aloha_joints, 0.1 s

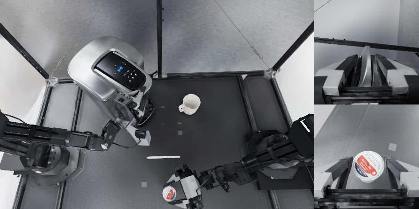R joints 18 13 43 5 -24 -5, -144 -11 89, -25 81 -52, 95 30 1, 49. L joints -1 -5 39 -69 -63 133, 171 63 296, 82 -57 -1, -8 -10 -99, 28. Camera -143 18 841, 44 0 -90, -3 -100 -2
[-0.025, -0.095, 0.689, -1.209, -1.096, 2.325, 0.47, 0.315, 0.221, 0.745, 0.079, -0.420, -0.091, 0.82]

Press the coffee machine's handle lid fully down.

[-0.025, -0.095, 0.689, -1.209, -1.096, 2.325, 0.47, 0.322, 0.184, 0.741, 0.091, -0.399, -0.102, 0.68]
